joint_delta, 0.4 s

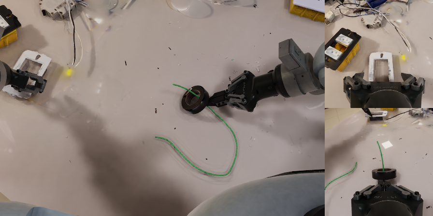R joints -149 -52 60 100 79 8 -15, 395 -62 32, 9 69 -72, 96 -26 -13, 2. L joints 135 15 -55 -106 -90 16 -6, 461 332 40, 48 -24 -84, -42 -91 1, 92. Camera -17 204 868, 42 -17 -89, -8 -98 15

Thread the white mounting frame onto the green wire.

R500500500500500500500498 L531527493518486474496501
